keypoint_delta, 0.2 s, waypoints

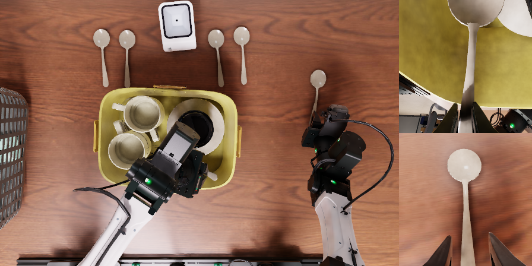R 334 969 -20, 7 72 69, 99 1 -11, 28. L 21 847 -152, 52 84 -19, 27 5 96, 11. Camera 1018, 1 100 -7, 100 -1 0

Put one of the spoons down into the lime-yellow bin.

R500500500505500499496500500 L498536494496500481503499503
